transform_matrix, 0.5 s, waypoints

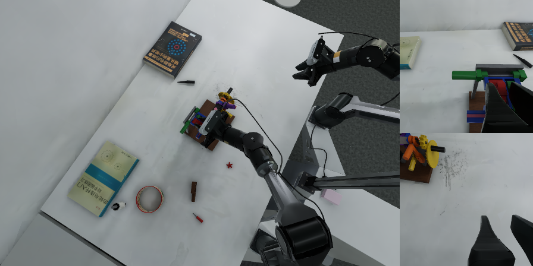R 211 -304 202, 57 7 -82, 10 -99 -1, 33. L 432 42 173, 86 -6 -51, -7 -100 0, 24. Camera 321 237 876, 13 -22 -97, -87 -49 0
right matrix: 0.814 0.103 0.571 0.211 0.080 -0.995 0.065 -0.304 0.575 -0.008 -0.818 0.202; gripper: 0.033
left matrix: 0.507 -0.066 0.859 0.432 -0.032 -0.998 -0.057 0.042 0.861 0.002 -0.508 0.173; gripper: 0.024

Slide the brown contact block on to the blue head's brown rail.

right matrix: 0.815 0.103 0.570 0.210 0.080 -0.995 0.065 -0.304 0.574 -0.008 -0.819 0.202
left matrix: 0.496 -0.054 0.867 0.412 -0.025 -0.999 -0.048 0.045 0.868 0.002 -0.496 0.191
